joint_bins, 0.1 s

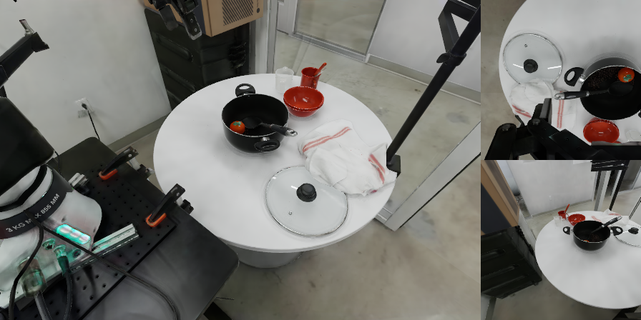R joints -9 -44 3 -160 -9 127 12, 354 -71 479, 17 -17 -97, 25 96 -13, 88. Camera 73 -434 650, 49 43 -76, 63 -78 -4

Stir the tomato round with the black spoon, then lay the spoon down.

128 139 124 130 126 137 120 255
